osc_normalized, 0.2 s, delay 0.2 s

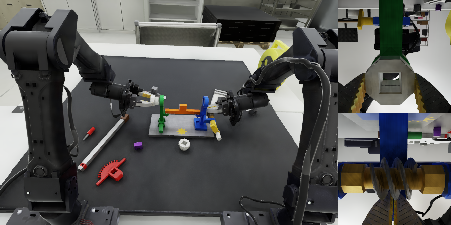R 364 -119 97, -1 96 -28, -100 -1 0, 0. L 361 105 131, 1 -97 -24, 100 2 -1, 38. Camera -155 38 522, 76 -1 -65, 2 -100 4

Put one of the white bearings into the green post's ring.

[0.000, 0.000, 0.000, 0.000, 0.000, 0.000, 1.00, 0.004, -0.013, 0.000, 0.000, 0.000, 0.000, 1.00]
